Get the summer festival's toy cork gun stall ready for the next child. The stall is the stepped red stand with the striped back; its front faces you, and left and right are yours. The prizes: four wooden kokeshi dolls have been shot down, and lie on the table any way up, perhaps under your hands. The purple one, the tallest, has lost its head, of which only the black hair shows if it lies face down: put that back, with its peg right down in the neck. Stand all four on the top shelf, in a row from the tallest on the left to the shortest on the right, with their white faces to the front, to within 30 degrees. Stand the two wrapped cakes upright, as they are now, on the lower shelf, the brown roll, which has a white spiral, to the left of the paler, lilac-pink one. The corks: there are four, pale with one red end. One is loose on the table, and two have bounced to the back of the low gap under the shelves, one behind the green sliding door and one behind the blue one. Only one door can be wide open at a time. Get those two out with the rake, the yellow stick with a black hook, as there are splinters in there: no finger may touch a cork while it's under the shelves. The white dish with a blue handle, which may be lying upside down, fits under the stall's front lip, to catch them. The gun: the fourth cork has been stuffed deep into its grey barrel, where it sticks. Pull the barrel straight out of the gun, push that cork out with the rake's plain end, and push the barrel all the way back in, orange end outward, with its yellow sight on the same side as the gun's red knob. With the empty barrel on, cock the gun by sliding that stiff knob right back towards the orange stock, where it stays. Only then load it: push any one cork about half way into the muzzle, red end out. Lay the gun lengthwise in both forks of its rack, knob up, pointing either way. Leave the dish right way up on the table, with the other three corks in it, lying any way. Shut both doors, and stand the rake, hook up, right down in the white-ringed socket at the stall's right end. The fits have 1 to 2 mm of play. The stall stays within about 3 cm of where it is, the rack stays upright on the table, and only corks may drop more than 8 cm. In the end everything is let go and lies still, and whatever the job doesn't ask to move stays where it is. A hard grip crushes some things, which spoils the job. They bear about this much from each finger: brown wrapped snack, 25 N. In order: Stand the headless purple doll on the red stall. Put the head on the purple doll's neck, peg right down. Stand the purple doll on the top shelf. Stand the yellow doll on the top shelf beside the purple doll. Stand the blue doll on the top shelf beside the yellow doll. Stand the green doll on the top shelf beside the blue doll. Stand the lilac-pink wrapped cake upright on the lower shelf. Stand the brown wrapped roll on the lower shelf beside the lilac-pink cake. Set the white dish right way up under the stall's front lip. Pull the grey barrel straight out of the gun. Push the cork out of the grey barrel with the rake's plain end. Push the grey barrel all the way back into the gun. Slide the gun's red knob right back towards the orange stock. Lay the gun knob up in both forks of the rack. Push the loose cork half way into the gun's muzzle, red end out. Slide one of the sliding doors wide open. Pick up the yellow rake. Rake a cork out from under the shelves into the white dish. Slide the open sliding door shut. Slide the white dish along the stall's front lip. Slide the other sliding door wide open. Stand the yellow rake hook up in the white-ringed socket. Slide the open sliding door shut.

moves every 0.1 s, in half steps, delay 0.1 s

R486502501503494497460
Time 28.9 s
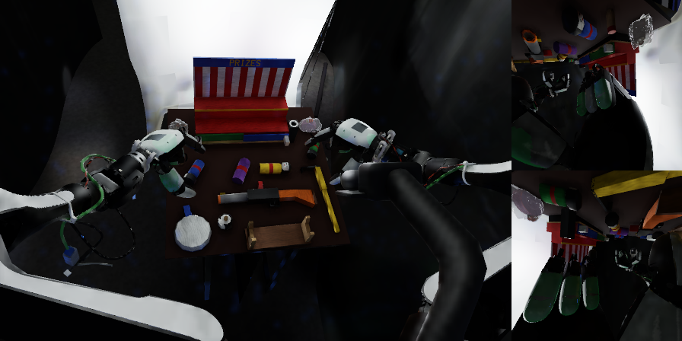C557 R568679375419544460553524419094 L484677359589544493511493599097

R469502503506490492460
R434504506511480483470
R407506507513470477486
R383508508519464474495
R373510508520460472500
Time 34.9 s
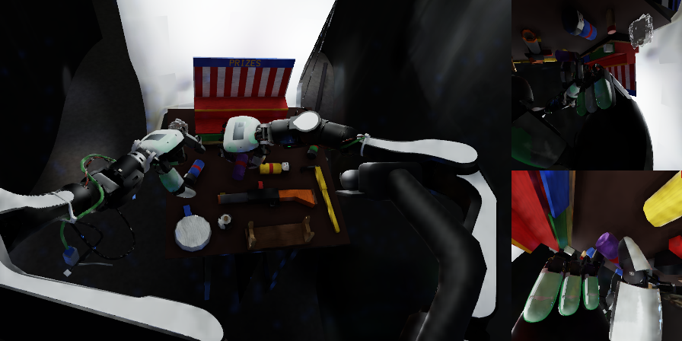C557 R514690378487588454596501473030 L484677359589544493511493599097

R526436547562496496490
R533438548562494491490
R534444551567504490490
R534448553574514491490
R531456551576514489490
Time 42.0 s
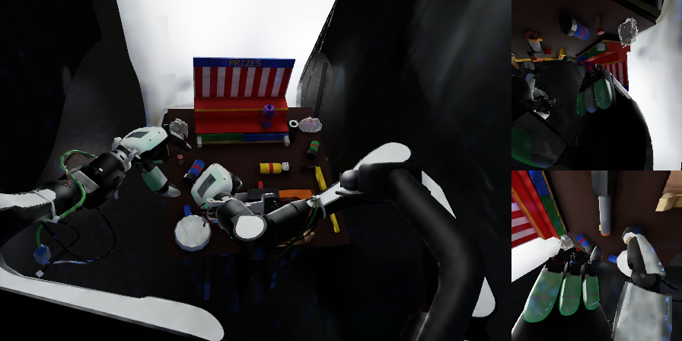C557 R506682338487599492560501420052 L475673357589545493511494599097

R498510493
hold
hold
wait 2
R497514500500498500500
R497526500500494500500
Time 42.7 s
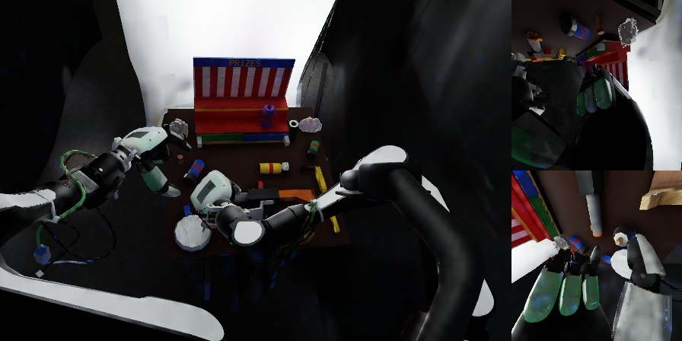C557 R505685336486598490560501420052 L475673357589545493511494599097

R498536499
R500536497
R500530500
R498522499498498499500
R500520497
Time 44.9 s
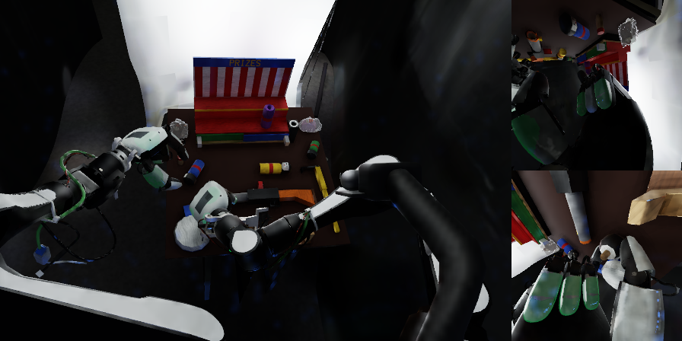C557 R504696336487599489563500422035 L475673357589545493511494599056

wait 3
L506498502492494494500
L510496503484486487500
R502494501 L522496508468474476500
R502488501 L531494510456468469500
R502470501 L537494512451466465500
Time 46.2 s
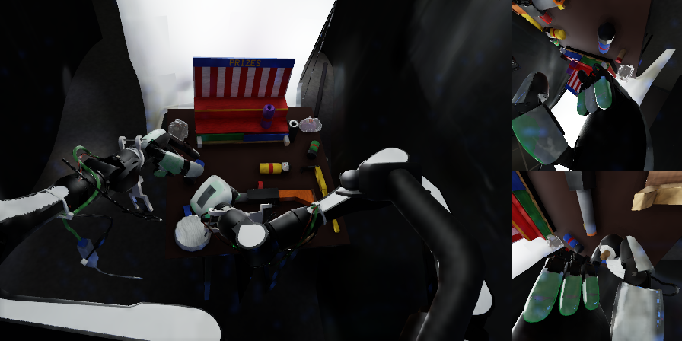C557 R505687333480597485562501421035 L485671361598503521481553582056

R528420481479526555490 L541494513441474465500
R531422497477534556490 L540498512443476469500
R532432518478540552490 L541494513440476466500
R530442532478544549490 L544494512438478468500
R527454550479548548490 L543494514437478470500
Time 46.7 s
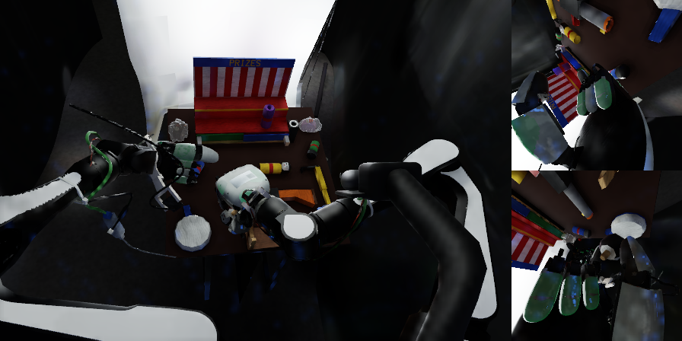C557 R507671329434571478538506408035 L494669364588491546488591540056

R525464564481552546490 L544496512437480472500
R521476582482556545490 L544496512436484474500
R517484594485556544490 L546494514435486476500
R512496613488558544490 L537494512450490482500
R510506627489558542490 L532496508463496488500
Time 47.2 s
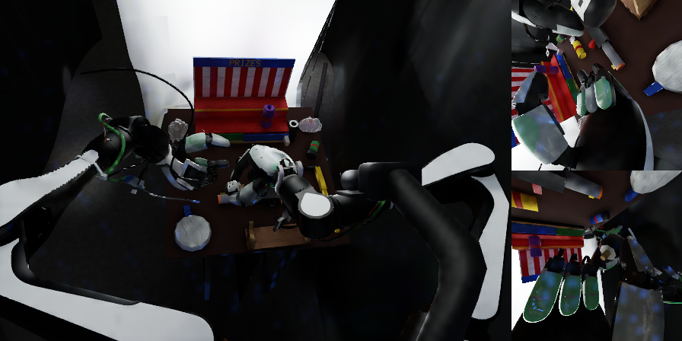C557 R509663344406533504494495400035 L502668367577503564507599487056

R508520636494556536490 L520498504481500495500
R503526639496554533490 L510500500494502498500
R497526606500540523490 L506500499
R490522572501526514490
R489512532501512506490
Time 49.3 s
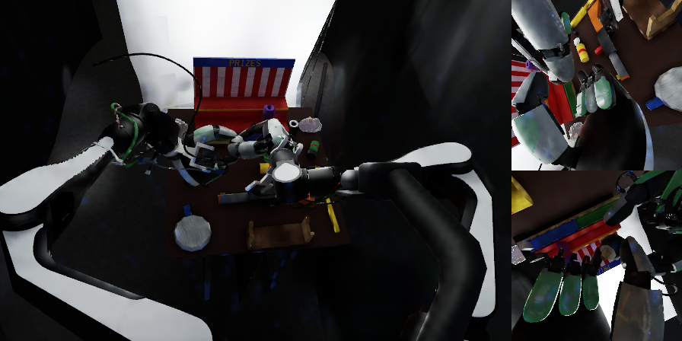C557 R510668377412505547453483413035 L506668373572510569513595473056

L510504516
L505504509
L505504509
L506502512
L509504515
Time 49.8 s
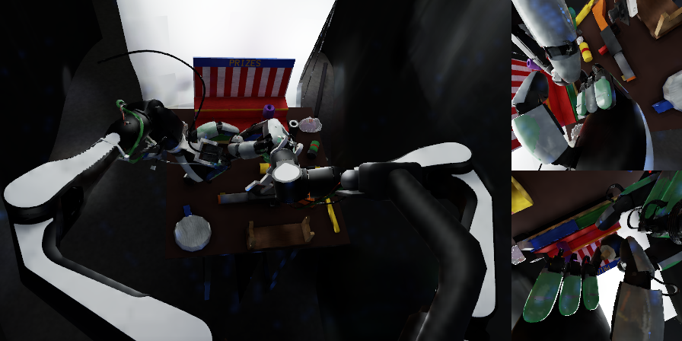C557 R510668377412505547453483413035 L507669376571510570513595472056

L508502509
L506500502
hold
hold
hold
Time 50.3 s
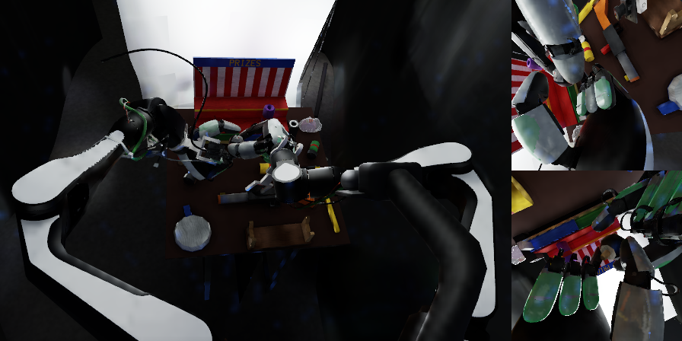C557 R510668377412505547453483413035 L508669378571511570513595472056

L500500500499500502460
L500500500499498502460
L500500500500500500460
L499500502500500500470
L499502502500498500470
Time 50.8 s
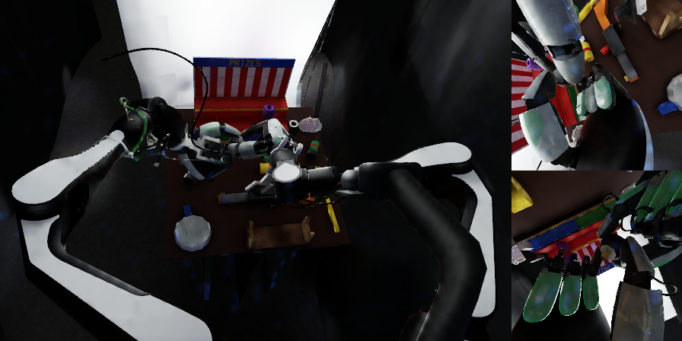C557 R510668377412504547453483413035 L508669378571511570513595471034

L500500500500500500470
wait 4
R500500500500500500525
R500500500500500500525
R500500500500500500521
R500500500500500500512
R500500500500500500508
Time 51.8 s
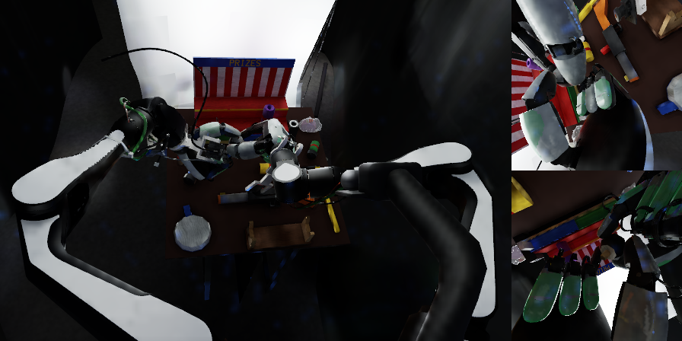C557 R510668377412504547453483413045 L508669378571511570513595471034

R500500500500500500506
R500500500500500500506
R500500500500500500505
R500500500500500500505
R500500500500500500505
R500500500500500500505
R504494498
R511488496
R525474492 L485484503508504506490
R536462493 L472466506516508513490
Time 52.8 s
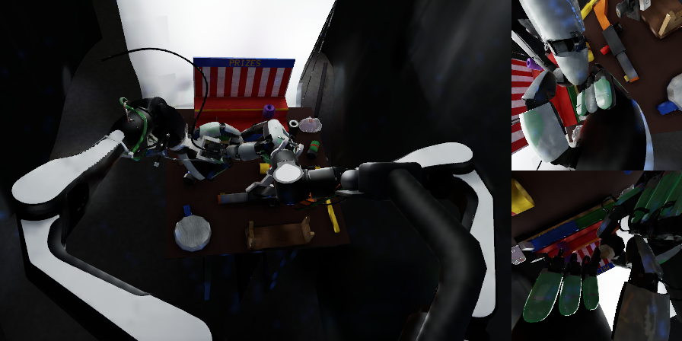C557 R510667375412505546453483413048 L508669378571511569512595472034

R541460497 L448430517532514524490
R540466499 L433406525543520532490
R552482499 L438398532552522537490
R567492497 L451406535554522538490
R595500500 L475420534555524540490
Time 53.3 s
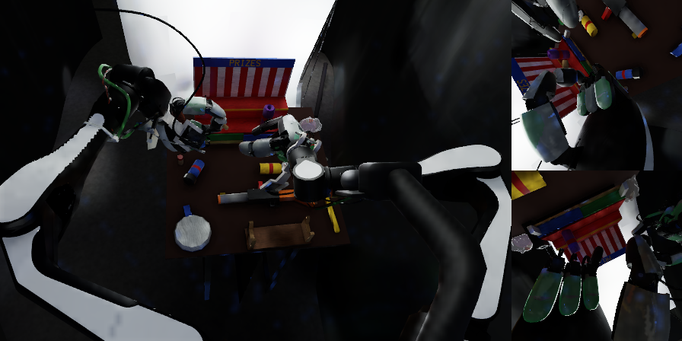C557 R519660373411504546454483413048 L495654383579511561483598504034

R617504499 L492432535554526538490
R608504503 L514448537554528541490
R587502507 L528460541554528541490
R549498506 L553476540556530543490
R522500502 L570490541554532541490
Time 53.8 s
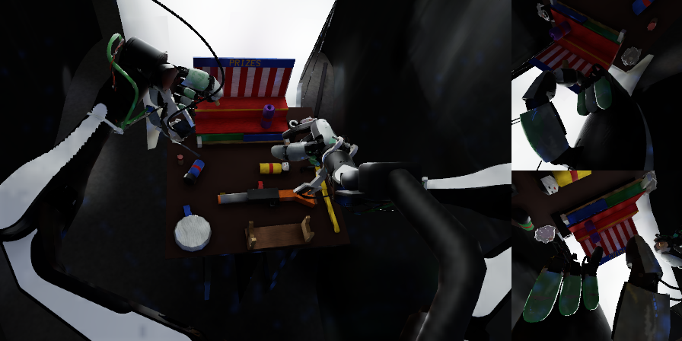C557 R538661373412505547453483414048 L492642392585518550455574550034

R506500499 L591508540553534543490
L605524542552532544490
L625540540552534544490
L639552538547536543490
L635562527536532535490
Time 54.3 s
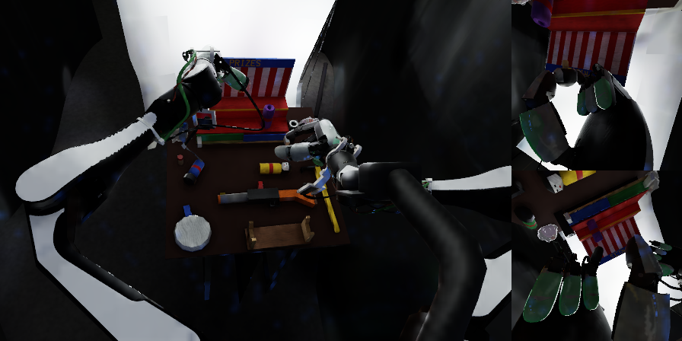C557 R539661373412505547453483414048 L510644405585530543450522584034

L624566521527526527490
L579564510515516517490
L544556502507508508490
L516540500
L502528501
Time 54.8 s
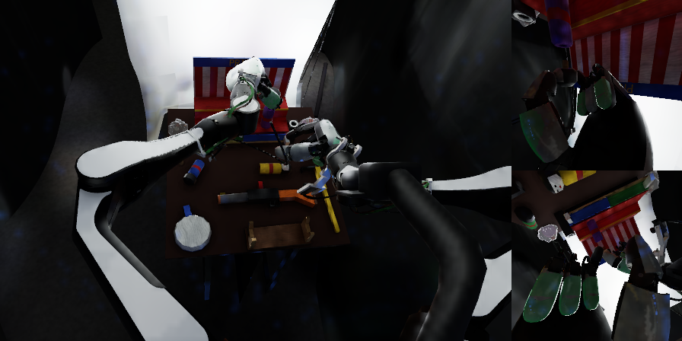C557 R539661373412505547453483414048 L530657408586536535462500593034

L500516500
L500504500
hold
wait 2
L503502503499500494490
L503502503500500490490
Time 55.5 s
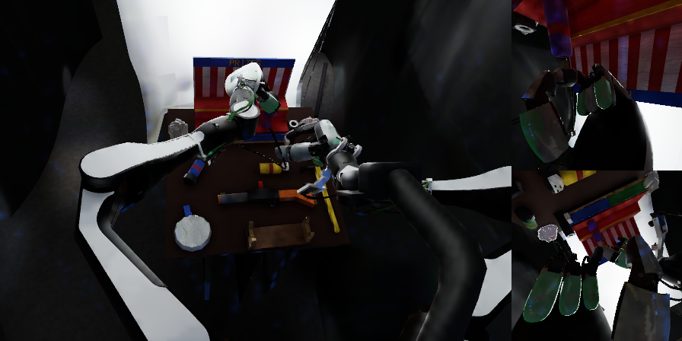C557 R539661373412505547453483414048 L529660409586537536462500592034

L502504504500500490490
L500508503500500490490
L497506503499500494490
L497506500
hold
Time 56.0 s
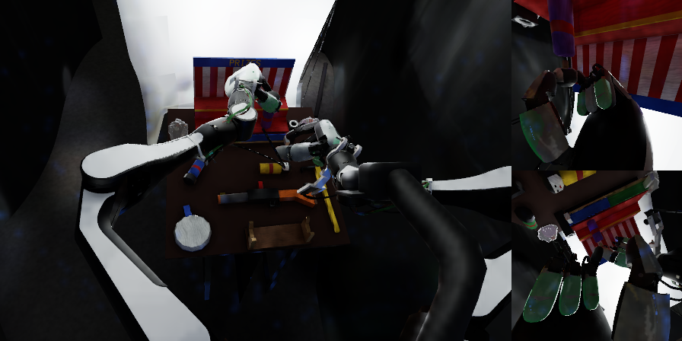C557 R539661373412505547453483414048 L530660409588530536461502592034

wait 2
L497502500
L497504500501500498490
L496508499
L496514499501498498490
L497516500
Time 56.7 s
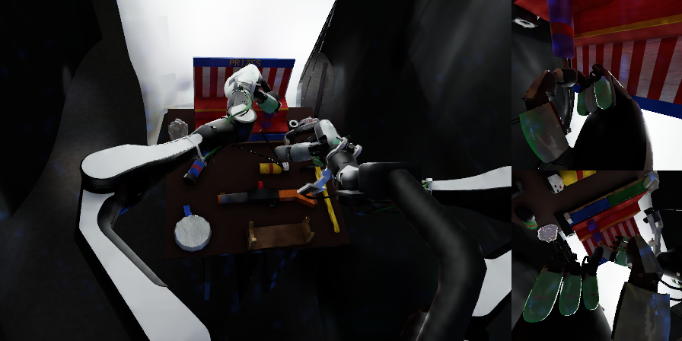C557 R539661373412505547453483414048 L530661409589528536461502592034

L498518499
L500516500
L501516498
L503512500
L503510500
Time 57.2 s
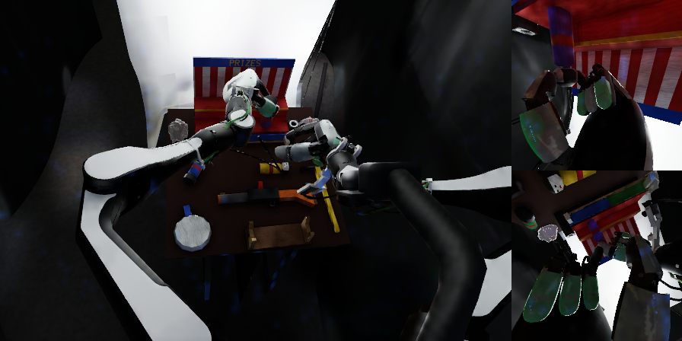C557 R539661373412505547453483414048 L529664409589528537461502592034

L503506500
hold
hold
hold
hold
R500496497501490493500 L500502500500500500527
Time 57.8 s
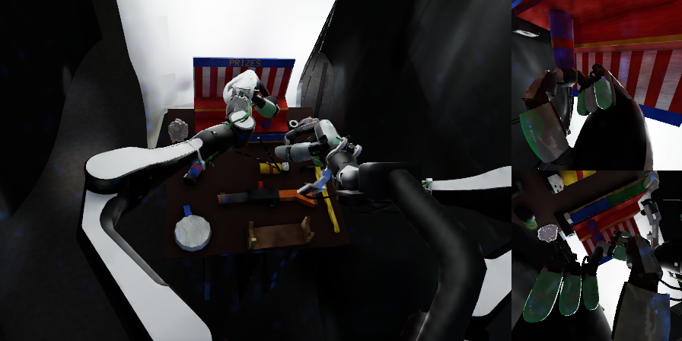C557 R539661373412505547453483414048 L530665409589528537461502592034

R501492496500480484500 L500502500500500500527
R501484496504462470500 L500502500500500500523
R503478500507450462500 L500500500500500500514
R501476506513446462500 L500496500500500500509
R503478513519446461500 L500496500500500500507
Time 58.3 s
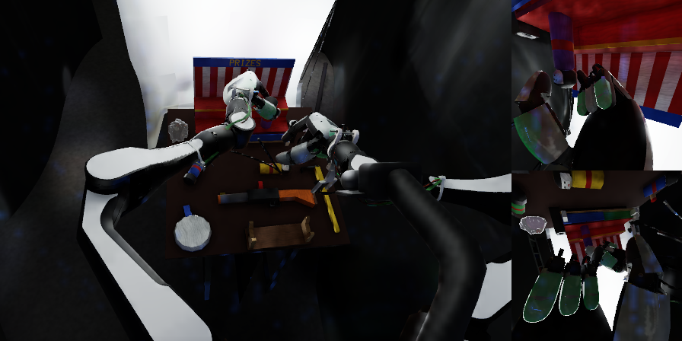C557 R538660370406528519479495402048 L530665409589528537461502592048

R501484514523446462500 L494490498500500500505
R497486513525444463500 L487484494500500500505
R494492513527444463500 L471470492
R493492515529446464500 L459458487
R492496517532446464500 L455458489
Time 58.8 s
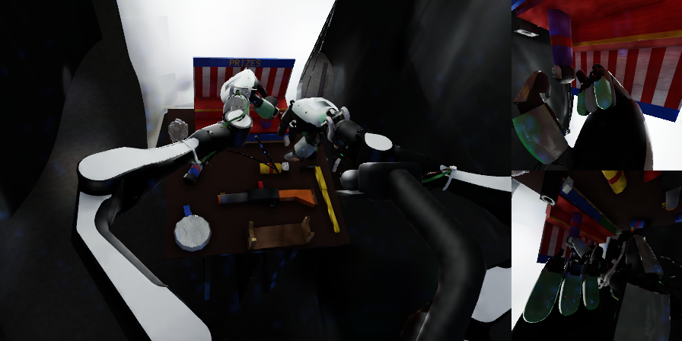C557 R539659372422561485529514405048 L527663408588529537461502592050

R489498517535444466500 L456462490
R486502517536444468500 L448478476
R488504518539444467500 L439492458
R488508521541440472500 L412504437
R488512521543436476500 L391512422
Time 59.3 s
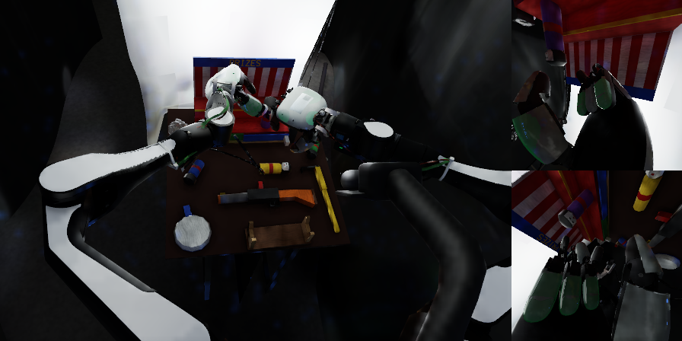C557 R538658377455587482574525438048 L518657402589527537461502592051

R490518528547444474500 L398512432
R487518526543458478500 L412508449
R485524524542458480500 L449502474
R485526531548452479500 L477500487
R487530538551450482500 L494500495
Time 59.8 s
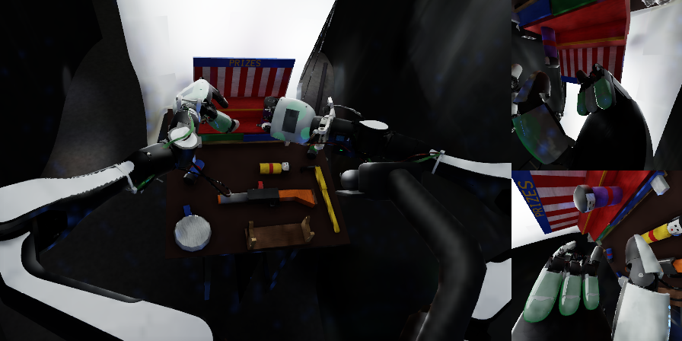C557 R536661385481598509597520487048 L501659390588528538460502592051

R489532542551450485500 L500500497
R486536546552454490500
R485540550553456492500
R487540538538468495500
R486532527525476497500
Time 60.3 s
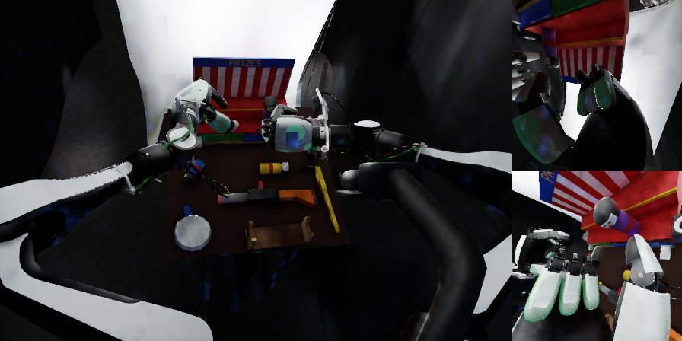C557 R535667397481586548595503531049 L501659390588528538460502592051

R487518513512488502500
R487510503503494503500
R493504499
R496502499
R497500500
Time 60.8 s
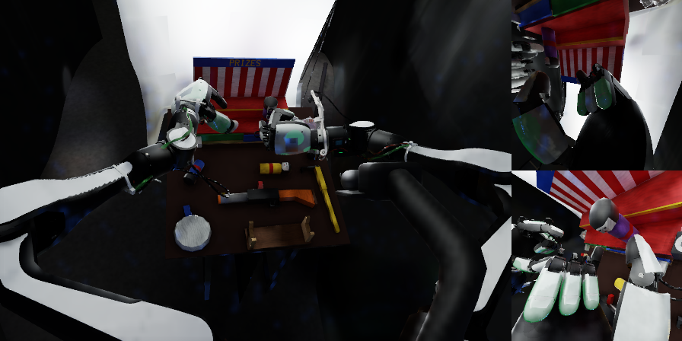C557 R534670399477582553592500539049 L501659390588528538460502592051

hold
hold
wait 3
R498504509500496500500
R496506517500492500500
R493508525500492500500
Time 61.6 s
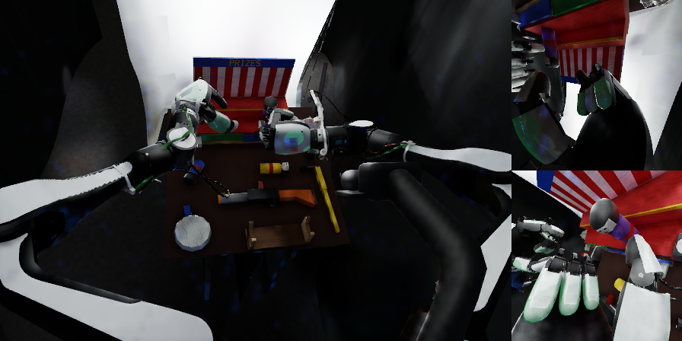C557 R533671400476582553591500541049 L501659390588528538460502592051

R489508527
R485508521500496500500
R485504516
R487504513500496500500
R490504512
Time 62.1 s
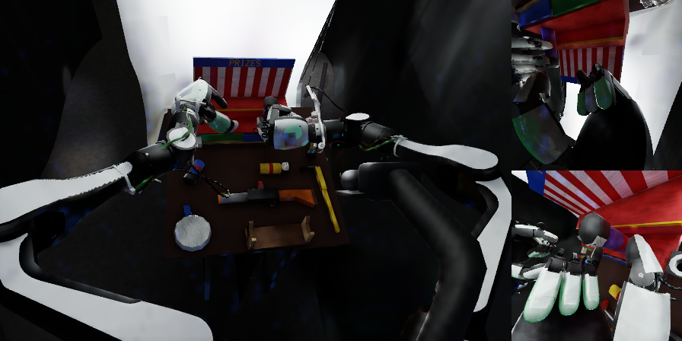C557 R532673405475582552590500543049 L501659390588528538460502592051

R491502514
R490502512
R490502510
R493500505
R496500502
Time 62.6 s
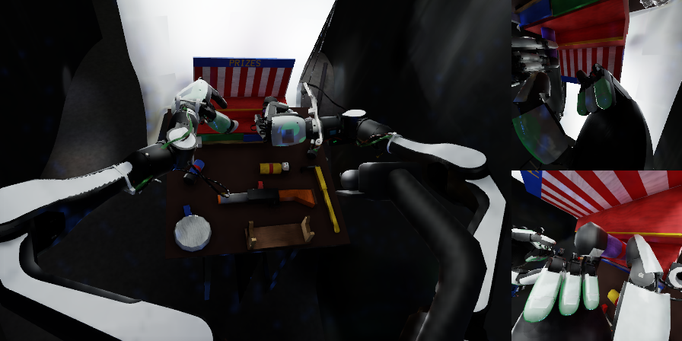C557 R531674408475582552590500544049 L501659390588528538460502592051

hold
hold
hold
hold
R498498499500500500460 L490500484
R498498499500500500460 L480502468
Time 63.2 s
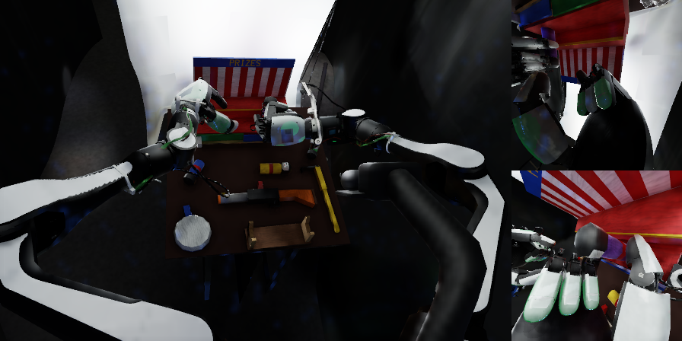C557 R530674408475582551590500544045 L501658390588528538460502592051

R500500500500500500461 L452506435
R502500501500500500476 L430510412
R502500501500500500476 L411512397
R501500498500500500476 L402512395499496507500
R500496497 L407512402499496507500
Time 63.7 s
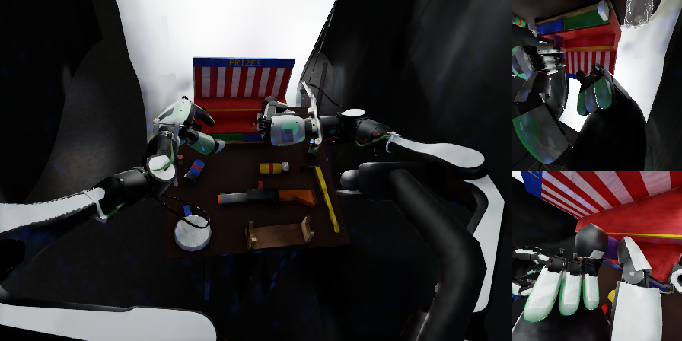C557 R530674408475582551590500544029 L492660372590525536462503593051

R500490500 L414512409498496509500
R500478500 L432510435500496510500
R502466501 L450506457500498510500
R485464496502504501490 L472502480501498506500
R469468490502508501490 L487500494
